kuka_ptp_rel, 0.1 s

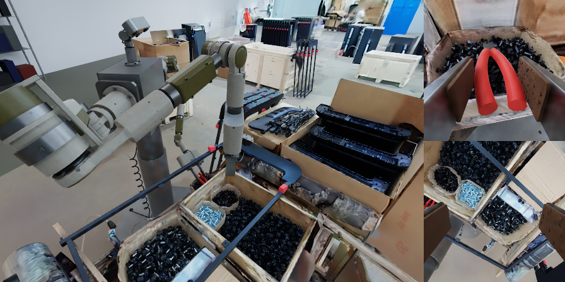R joints 29 39 -102 -68 -108 -126, 427 -384 601, 0 -1 -100, 0 -100 1, 84. L joints 80 55 -95 74 32 -106, 259 37 119, 59 -67 -46, -74 -67 4, 41. Camera 417 -862 1002, -8 82 -56, 100 10 0

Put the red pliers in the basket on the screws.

L: PTP_REL {A1 0.01, A2 0.00, A3 -0.06, A4 0.33, A5 0.07, A6 -0.11}
L: GRIP(0.0)
